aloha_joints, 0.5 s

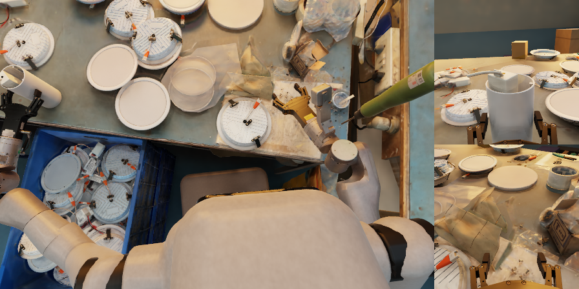R joints -34 19 3 -129 15 25 10, 391 -208 56, 88 29 -37, 31 -95 0, 70. L joints 2 36 -40 -65 -28 -2 -61, 468 562 107, 96 -26 1, -26 -96 -1, 70. Camera 127 42 778, 18 -2 -98, -12 -99 0
[0.035, 0.622, -0.704, -1.136, -0.481, -0.036, -1.068, 1.00, -0.588, 0.332, 0.059, -2.248, 0.261, 0.443, 0.173, 1.00]

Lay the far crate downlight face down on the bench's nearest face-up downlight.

[0.065, 0.622, -0.726, -1.154, -0.489, -0.025, -1.077, 1.00, -0.588, 0.329, 0.045, -2.228, 0.252, 0.420, 0.168, 1.00]
